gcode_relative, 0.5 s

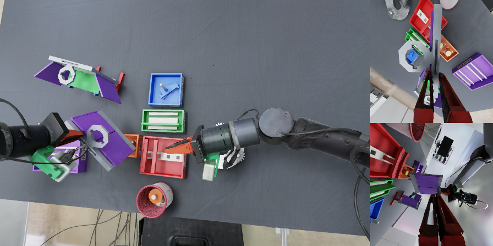R 303 -86 209, -21 97 -13, -41 3 91, 0. L 330 129 258, 14 -16 -98, -60 77 -21, 12. Camera 297 -210 676, 13 19 -97, 1 -98 -19

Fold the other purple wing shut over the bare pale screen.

T1 G91 G1 X-0.2 Y-0.5 Z0.1
T2 G91 G1 X2.4 Y133.7 Z-22.7 A-5.7 B5.1 C22.9 S0.0
